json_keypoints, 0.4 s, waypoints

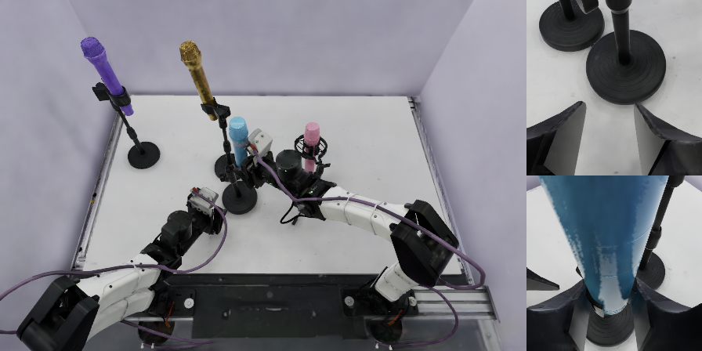R 319 74 211, 58 79 -20, 80 -60 0, 38. L 253 150 84, 84 -46 -29, -48 -88 1, 48. Camera -162 14 960, 51 0 -86, 0 -100 0
{"right": {"points": [249.1, -20.7, 235.2, 296.0, 91.0, 211.4, 342.4, 56.5, 211.5]}, "left": {"points": [151.9, 205.5, 119.0, 236.5, 120.4, 84.6, 269.0, 180.5, 83.7]}}

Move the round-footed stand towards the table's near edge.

{"right": {"points": [240.8, -20.4, 226.7, 301.6, 82.3, 211.2, 317.9, 70.7, 211.1]}, "left": {"points": [153.9, 204.1, 123.0, 238.1, 117.0, 93.8, 271.6, 175.5, 93.6]}}
